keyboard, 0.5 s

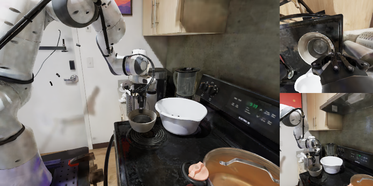R 5 401 794, 2 99 -11, -9 11 99, 6. Camera 492, 0 34 94, 100 0 0

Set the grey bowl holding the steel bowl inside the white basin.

> d23 r94 w4 x6
